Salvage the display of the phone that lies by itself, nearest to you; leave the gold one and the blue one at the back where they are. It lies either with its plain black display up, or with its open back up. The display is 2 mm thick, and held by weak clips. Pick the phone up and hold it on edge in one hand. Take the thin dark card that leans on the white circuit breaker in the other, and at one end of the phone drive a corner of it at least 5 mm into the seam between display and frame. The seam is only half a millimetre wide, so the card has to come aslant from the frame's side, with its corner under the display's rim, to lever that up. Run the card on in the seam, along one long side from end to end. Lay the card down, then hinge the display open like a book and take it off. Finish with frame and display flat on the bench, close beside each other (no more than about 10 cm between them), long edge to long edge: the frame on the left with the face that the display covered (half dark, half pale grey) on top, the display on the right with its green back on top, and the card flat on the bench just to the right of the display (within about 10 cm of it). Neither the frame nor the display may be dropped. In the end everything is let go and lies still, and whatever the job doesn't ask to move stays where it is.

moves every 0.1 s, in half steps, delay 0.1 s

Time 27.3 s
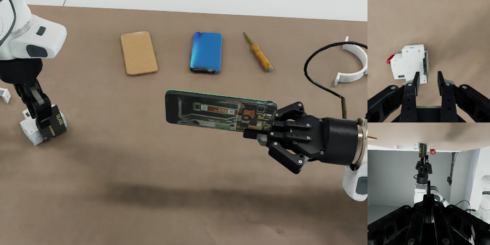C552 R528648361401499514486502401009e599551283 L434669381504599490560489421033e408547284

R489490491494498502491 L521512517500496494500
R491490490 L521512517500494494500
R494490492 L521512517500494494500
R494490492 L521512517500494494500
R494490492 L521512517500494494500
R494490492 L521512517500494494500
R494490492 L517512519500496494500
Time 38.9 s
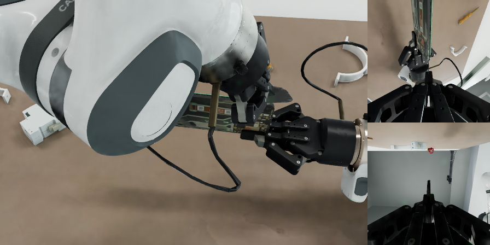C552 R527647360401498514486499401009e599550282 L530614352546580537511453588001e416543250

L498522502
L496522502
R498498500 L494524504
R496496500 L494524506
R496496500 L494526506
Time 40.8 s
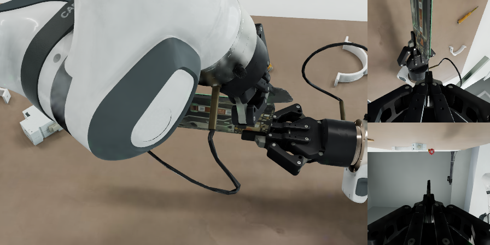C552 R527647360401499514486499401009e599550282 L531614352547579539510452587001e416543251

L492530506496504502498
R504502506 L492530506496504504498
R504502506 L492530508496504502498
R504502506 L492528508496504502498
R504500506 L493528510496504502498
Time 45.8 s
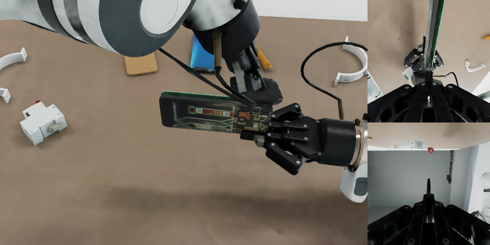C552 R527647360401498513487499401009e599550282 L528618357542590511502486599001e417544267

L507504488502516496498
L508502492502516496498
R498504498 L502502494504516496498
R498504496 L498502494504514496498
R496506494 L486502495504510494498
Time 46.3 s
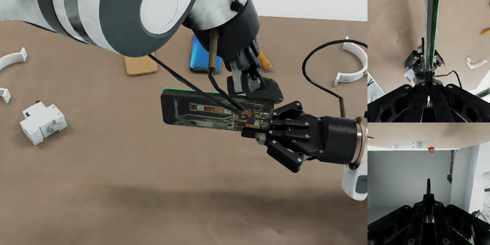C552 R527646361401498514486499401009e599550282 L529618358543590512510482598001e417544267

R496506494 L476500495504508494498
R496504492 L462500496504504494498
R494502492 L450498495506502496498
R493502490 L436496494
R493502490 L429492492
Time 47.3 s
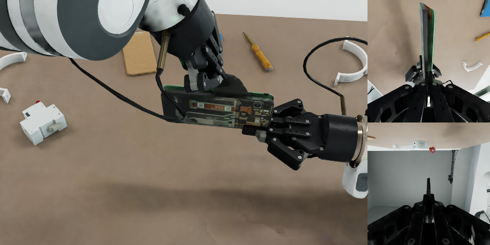C552 R527646362401498515485499401010e599550282 L515621362544589514513478597001e414543261

R493508486 L431482484
R495510486 L433480482
R495510486 L435480482500504494498
R495510486 L437480482500504494498
R495510486 L443478479500504494498
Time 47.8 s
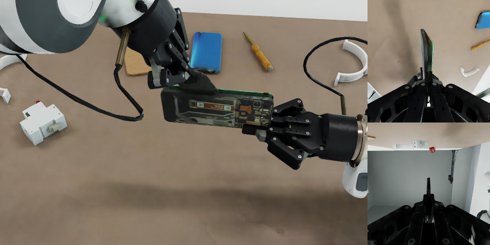C552 R527645362401498515485499401009e599550282 L503621364543589514513478597001e412543256

R495510486 L457478477498502494498
R495510486 L465476476498502492498
R495510486 L473478476498504492498
R495512488 L477478475500504492498
R495510488 L479478477500504492498
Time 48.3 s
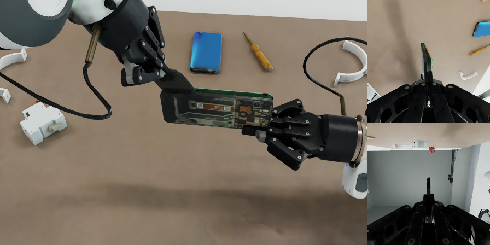C552 R527646361401498515485499401009e599550282 L495621364543589514513479597001e411543252

R496508492 L483476477500504492498
R496508492 L483476479500504492498
R498506494 L483474479500502492498
R498506494 L483474479499502490498
R498506494 L489474479499504490498
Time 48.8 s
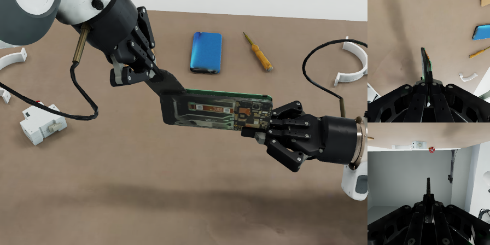C552 R527646361401498514486498401009e599550282 L492621364542590514513479597001e410543251

R498506494 L493476476499504490498
R498506494 L499476476500504492498
R498506494 L501476476500504492498
R498506496 L503476476500504492498
R498506496 L503476478500504492498
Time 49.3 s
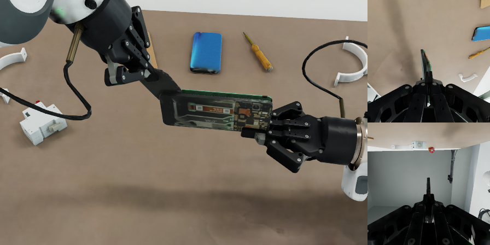C552 R527646360401498514486498401009e599550282 L490621365542590514513479597001e410543250

R498506498 L503476478500504492498
R498506498 L503474478500504492498
R498504498 L503474478500504492498
R498504498 L503474478500502492498
R498504498 L503474480500502492498
R498504498 L503474480500502492498
R500504498 L503474480500502492498
R500504498 L503474480500502492498
R500504498 L503474480500502492498
R500504500 L501476482502504492498
R500504502 L499484484502502494498
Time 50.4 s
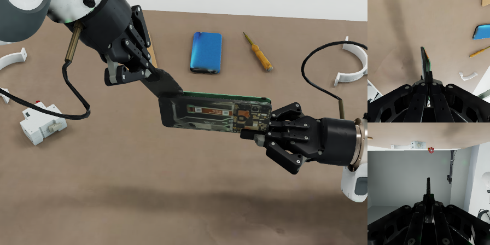C552 R527646360401498514486499401009e599550282 L491620363544589514513479597001e410543249

R502504504 L497494490
R502504504 L498502492
R502504504 L500504496
R502502504 L502506498
R502502504 L502504498
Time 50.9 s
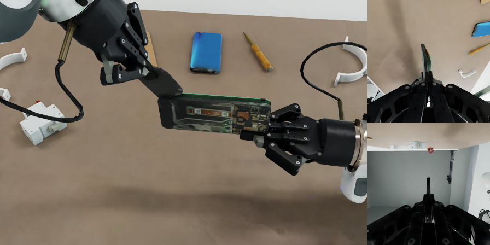C552 R526647360401498513487499401009e599550282 L490618362545588514513478597001e410543246

R502500504 L502504498
R502498504 L502504498
R502498504 L502502498
R502498504 L492502500
R504498504 L480500501
R510498503 L462498500
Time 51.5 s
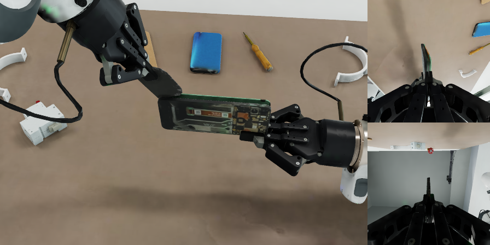C552 R526647359401498513487499401009e599550282 L490618362545588514513478597001e409543246

R518498503 L448494497500502498498
R530498502 L444498471506508498498
R542498502 L449502447512512497498
R540498504504502502492 L467512418516518497498
R534498504508502502492 L484518399520520499498
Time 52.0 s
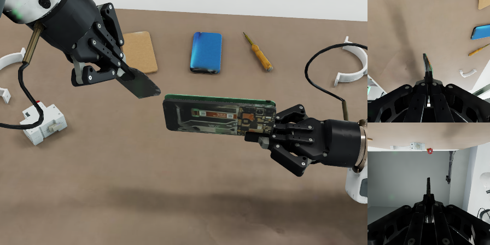C552 R529647359401499513487500401009e599550282 L482618360547587514517475595001e407544241

R524498503510502499492 L496518398522518499498
R516500505518502497492 L521524413524518497498
R510498507526502496492 L542532429526518496498
R511498509526500496492 L547534449522516497498
R511498513528500496492 L564540468518516499498
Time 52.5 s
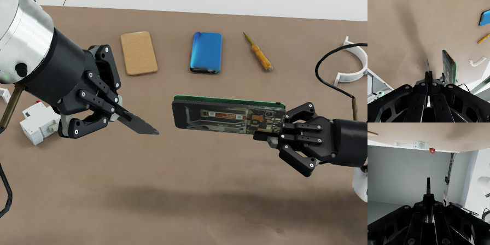C552 R532647360401498513487510401009e600550282 L483622344551584518528464589001e403548226

R511498517528500496492 L575542482518514499498
R511498521532500496492 L589542489518516497498
R509498519524500497492 L576536496512512497498
R509500519524500497492 L582540499510512497498
R509500519526500496492 L588544503510514497498
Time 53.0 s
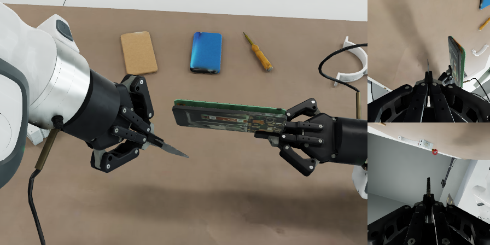C552 R533647361401498513487528405009e601551283 L494627339553581523535454582001e402548226

R509500521530500496492 L602546502512516497498
R509500519522500497492 L590538501508514498498
R509500521524500497492 L598538500508514498498
R509498521526500496492 L604536502510514495498
R509498523530500496492 L614540499512516495498
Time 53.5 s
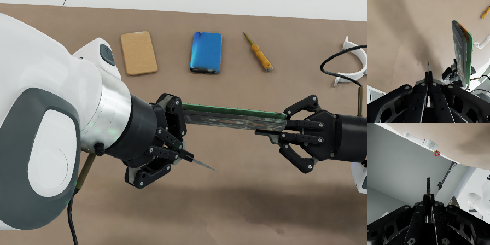C552 R533647362401498513488543411009e600551284 L505634338555580525540449576001e405545235

R509498521524500497492 L598534498508514496498
R509500521524500497492 L602538498508514496498
R509500521526500496492 L606538500510514495498
R509500521530500496492 L616542497512516493498
R509500519524500497492 L602536496508512494498
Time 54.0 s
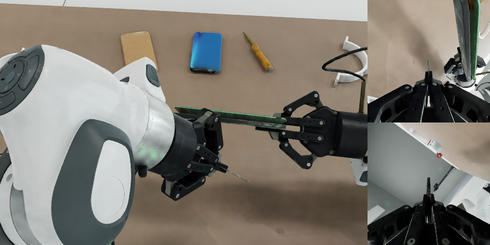C552 R533647364401498513489558419009e600552284 L518640338557577527546443568001e410543246

R509500521524500497492 L606540496508514494498
R509498521526500496492 L608540498510514495498
R509498523530500494492 L618542495512516493498
R509498521524500497492 L602536496508512494498
R509500521524502497492 L606540496508512494498
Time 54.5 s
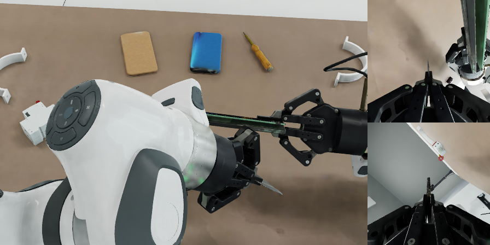C552 R534647365401498513490571430009e600552285 L531646336561575527550437559001e418544260

R507500522526502494492 L608542498508512494498
R509502523530502494492 L618544497512514493498
R507500522524500495492 L602536496508510496498
R507502524524500495492 L606540500510512495498
R508502526526500494492 L610540503512514495498e575554580
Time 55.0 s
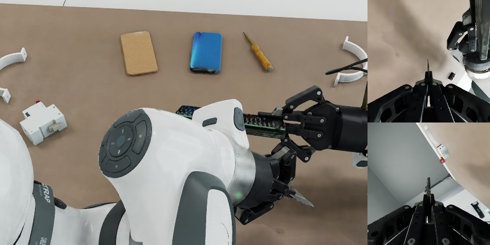C552 R534646367401498513491582443009e600552286 L544652335563572527553434552001e427548273

R510502525530502494492 L619542509516516495498
R509502523522502495492 L601536510512512495498
R509502523524502495492 L605540516512512495498
R507502524526502494492 L609542520514512495498
R508502526530502494492 L620542523516514495498
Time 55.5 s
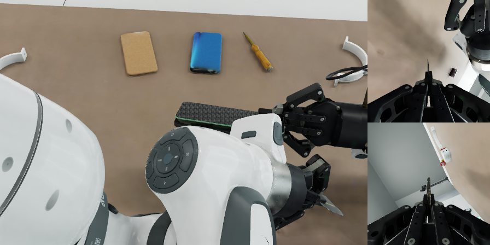C552 R535646368401498513493590457009e600553287 L557658335566570527556430544001e436555282

R507502524524502495492 L601536518514512495498
R507504524524502495492 L605540520514512495498
R510504525526502494492 L609542522516512495498
R510502527530502492492 L618544523518514495498
R510502525522502495492 L601536520516510495498
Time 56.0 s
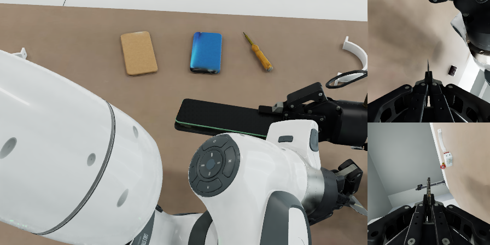C552 R535646370401498513495596473009e600553287 L571662337569568526559427535001e446563287

R508502526526502492492 L603544520516510495498
R508502526530502492492 L605548520516512495498
R508504526528502492492 L595542518516510495498
R508504526526502492492 L583546517512508495498
R508504526524502493492 L569548514510506495498
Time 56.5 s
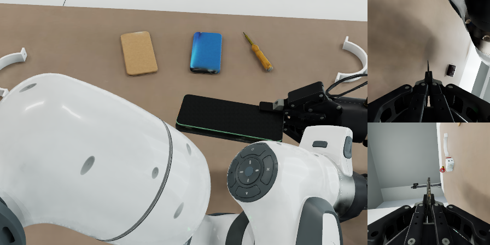C552 R535646371401498513497600491009e600554288 L584667339571565526560424526001e455572289

R507504524516502495492 L553546511508506496498
R507504520510500495492 L541544510508504496498
R507504518 L532536506506502496498
R507504516 L528528504504500496498
R507502516 L526518502504500496518
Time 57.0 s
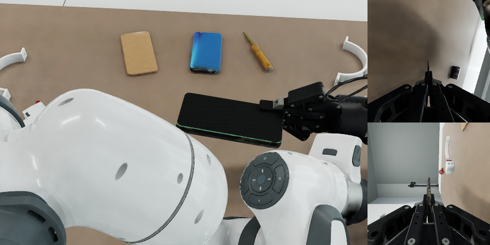C552 R535646372401499513499600499009e600554289 L589673341572564525560424523001e459578292

R507502516 L524514503504502496518
R505502514 L520512501504502498517
R503502510 L516508499502502500505
R500502506 L508502496500500506500
R500502504 L500496494499500510500
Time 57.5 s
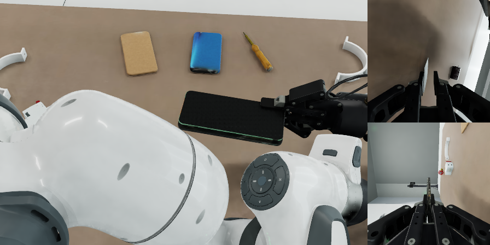C552 R536646374401499513499600500009e600555289 L589674341572565526561424522019e460579291

R500500504 L501490490496500508500
L501480482494500506500
L499484480494498506500
L491494483494498508500
L485500483495498510500
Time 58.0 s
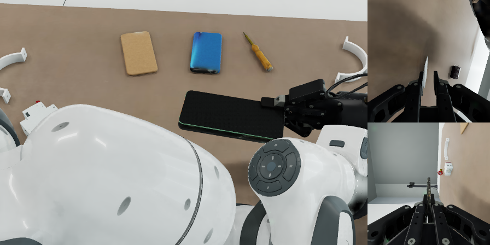C552 R536647374401500513500600501009e600555289 L588670341569568525565427522019e461575284

L485502479495498510500
L483502477493498510500
L487504479494498508500
L491508481496500506500
L495512482
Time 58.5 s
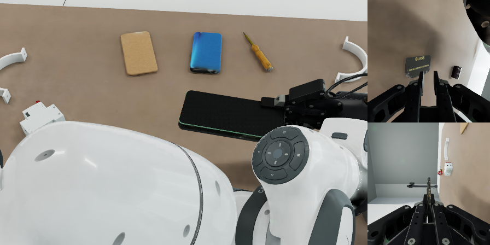C552 R536647374401500513500600500009e600555289 L586668341566572524567430524019e460572278

L497516484
L499518484
L499516484
L501514486
L503508490
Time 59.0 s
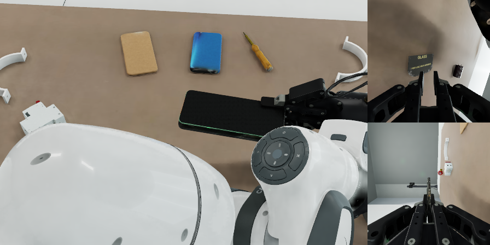C552 R536647374401500513500600500009e600555289 L585669339565572523568431524019e460571277

L504506496
L502504498
L502506498
L504506498
L504506498
L504504498
L504504498
L504504496
L504504496
L504504496
L504504496
L504504496
L504504498
L502504500
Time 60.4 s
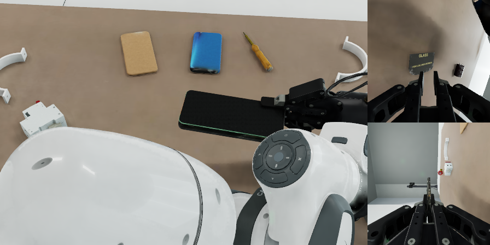C552 R536647374401500513500600500009e600555289 L585669338565573523568431525019e460571277

L502504500
L500504502
L500504502
L500504502
L492500500502506504540
L482494501506512506540
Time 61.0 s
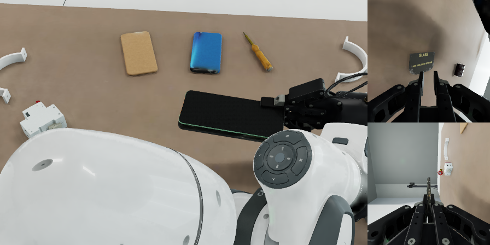C552 R536647374401500513500600500009e600555289 L585669338565573522569432524020e460571276

L462484500511524511540
L444472499513534515540
L428462498515544519540
L420454497517548521528
L415452493519550521515
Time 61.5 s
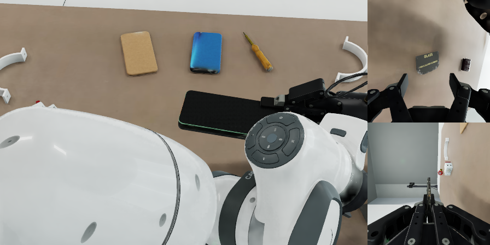C552 R536647374401500513500600500009e600555289 L579667339561577518577437508078e455566277

L417454489519550521500
L417456487519550521500
L419458487519550521500
L421458491519550519500
L423458493519550519500
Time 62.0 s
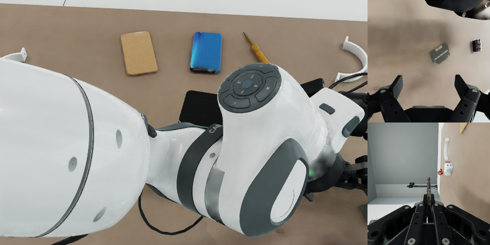C552 R536647374401500513500600500009e600555289 L565660338554584509583449478087e444557276

L423458493521552519500
L426456494521552519500
L425454492521552519500
L428454494519552519500
L428454494519552519500
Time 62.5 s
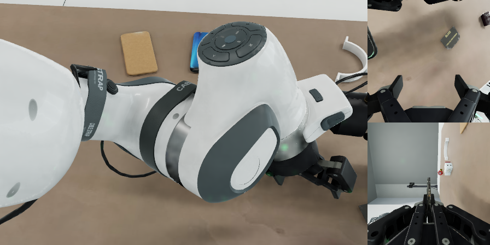C552 R536647374401500513500600500009e600555289 L551654337544590504578464449087e433551274

L428454494521552517500
L430454496521552517500
L430454494521552517500
L430454494521552517500
L432452494521554517500
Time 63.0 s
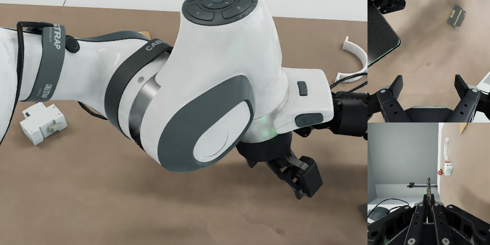C552 R536647374401500513500600500009e600555289 L537647337532595503563481425087e424547271

L436454498519554517500
L440454502519554517500
L455462515519552517500
L472470528519550517500
L490480539517546515500
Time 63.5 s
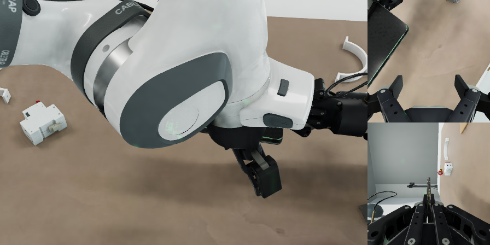C552 R536647374401500513500600500009e600555289 L525641337520598505540497408087e417544268

L507484544515540511500
L519486545513536509500
L524490539510526505500
L528494536508524506500
L530496534508522506500
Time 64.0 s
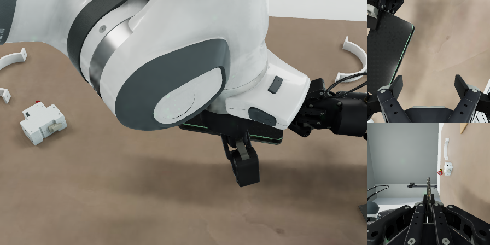C552 R536647374401500513500600500009e600555289 L521639342514599509522506403087e417544268

L530496534506522506500
L530496534506520506500
L530494536506520506500
L528494536506520506500
L528494530506518504500
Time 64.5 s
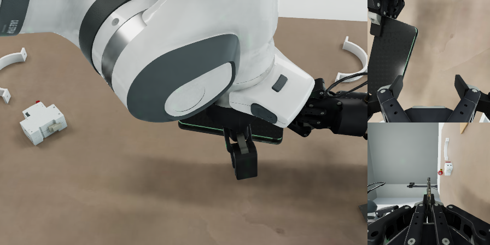C552 R536646374401500513500600500009e600555289 L522639345511599511514509401087e419545270

L527494522504514502500
L527494518504512502500
L525494515502510500500
L525494515502510500500
L525494513502510500500
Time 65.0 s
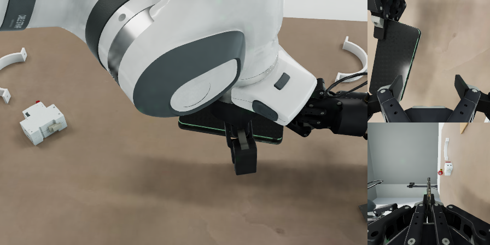C552 R536646374401500513500600500009e600555289 L522639347510599512511511401087e421546271

L525494513502510500500
L525494513502510500500
L525494513502508500500
L525494513502508500500
L523496513502508500500
L521498509502506500500
L518498507502506500500
L518498507
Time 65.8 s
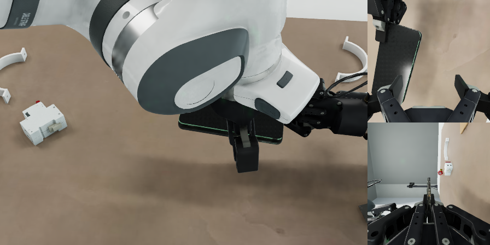C552 R536646374401500513500600500009e600555289 L523639348510599512509511401087e422546271

L518496507
L518496507
L518496507
L518496507
L518498507
L516498505
L512500503
L506500502
L504500502
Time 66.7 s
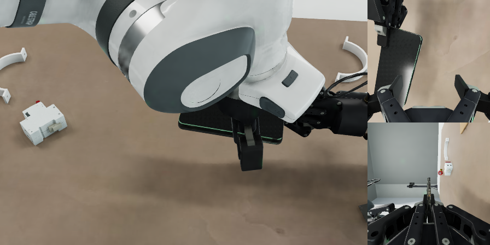C552 R536646374401500513500600500009e600555289 L525639349510599513508512401087e423546272

L504498502
L504498502
L507498520504514504500
L508498538509524510500
L511500553511532513500
L516502561513536515500
L518512559511532515500
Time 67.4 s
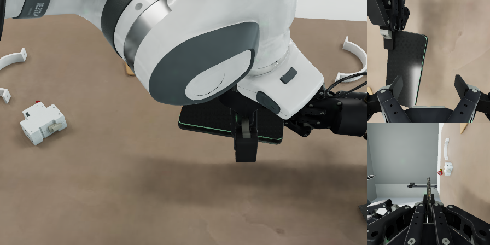C552 R536646374401500513500600500009e600555289 L525638353508598516496516401087e425547273

L517518553509528514500
L517530543506520508500
L516538535504512504500
L514540527502508502500
L515538523
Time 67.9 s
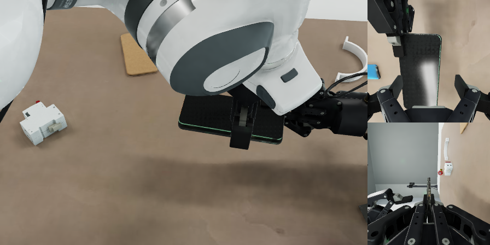C552 R536646374401500513500600500009e600555289 L526643362503598520481520404087e430550278

L515532519
L515526517
L515518517
L515512519
L515506521
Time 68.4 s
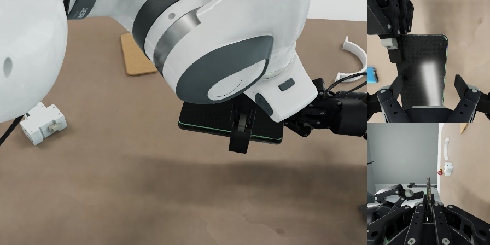C552 R536646374401500513500600500009e600555289 L526649364502598519480519404087e433552280

L515504523498502496500
L515504519492502496500
L515506515486502499500
L516510505478500499500
L520510497474500500500
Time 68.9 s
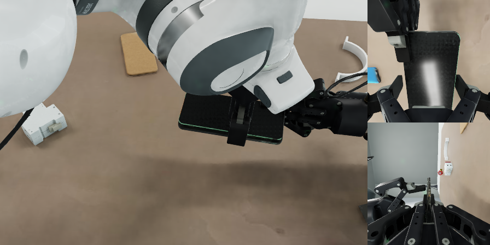C552 R536646374401500513500600500009e600555289 L526650368500598518479518404087e435554282

L522510495476500497500
L524508495480500495500
L524504493484500495500
L522502493488500493500
L522500493492500492500
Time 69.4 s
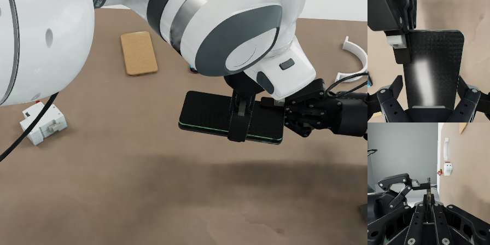C552 R536647374401500513500600500009e600555289 L526652368497600508479508402087e438557286

L522498493494500492500
L522498493494500492500
L520498493494500492500
L520500493494500492485
L520500493494500492485
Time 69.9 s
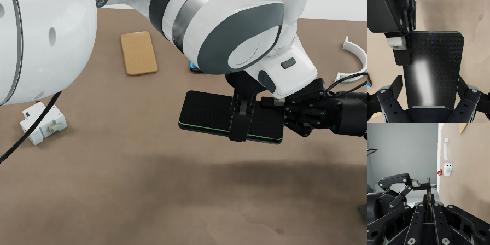C552 R536647374401500513500600500009e600555289 L526652368497600508479507402086e438558286

L518500495494500492486
R498496498 L518500499493500490491
R498496498 L518500499493500490491
R498496498 L518500499493500490491
R498496498 L518500499495500490490
R498496498 L518500499496500492490
R498496498 L518500499496500492490
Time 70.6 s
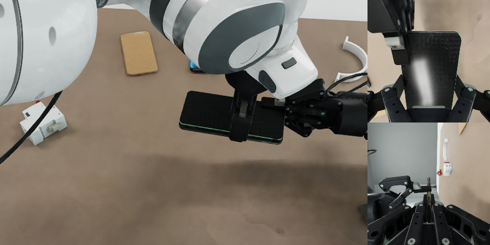C552 R536647375401501513501600500009e600555289 L526652368497600507479506402080e438558286

R498496498 L518500499496500492490
R498496498 L518500499496500492490
R498498498 L518500499495500490490
L518500499495500490490
L518500499496500492490
L518502499498500494490
L518502499498500494490
L518502499498500494490
L518502499498500494490
R498498498500500502527 L518502499498500494490
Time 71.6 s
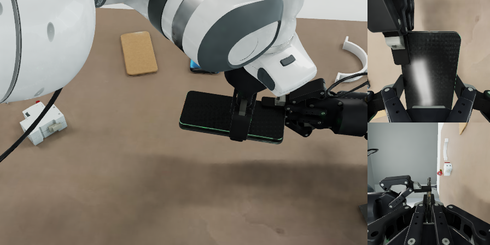C552 R537647374401500513500600500009e600555289 L526651368498600506479505402080e438558287

R498498498500500502527 L518502499498500494490
R506500498500500502527 L518502499498500494490
R520510503500504496513 L514502499
R548518505500506492500 L510500499
R574520502500506492500 L504496500
